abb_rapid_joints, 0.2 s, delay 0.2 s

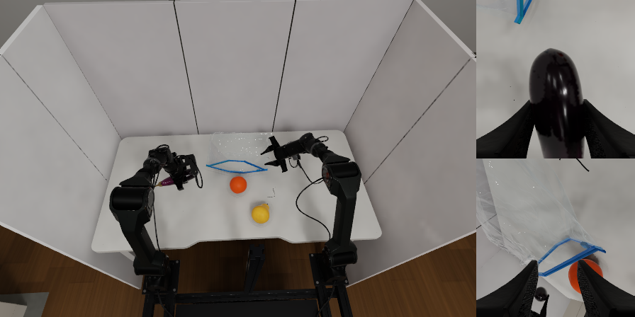R joints 5 121 -84 55 51 27, 453 -121 114, 21 68 -71, -76 -34 -55, 43. L joints -4 102 -66 -13 45 83, 374 243 118, 21 -20 -96, -96 -23 -17, 48. Camera -197 43 1056, 57 -3 -82, -5 -100 1
T_ROB_R: MoveAbsJ [5.2,121.1,-84.4,55.0,51.3,26.7], vmax, fine, tool0;
T_ROB_R: g_MoveTo 42.8;
T_ROB_L: MoveAbsJ [-4.3,102.4,-66.5,-12.8,44.5,82.9], vmax, fine, tool0;
T_ROB_L: g_MoveTo 47.6;

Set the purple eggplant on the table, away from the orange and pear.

T_ROB_R: MoveAbsJ [9.8,117.3,-78.3,50.7,47.6,44.3], vmax, fine, tool0;
T_ROB_R: g_MoveTo 43.9;
T_ROB_L: MoveAbsJ [5.4,106.9,-67.1,-16.6,41.6,90.6], vmax, fine, tool0;
T_ROB_L: g_MoveTo 42.7;
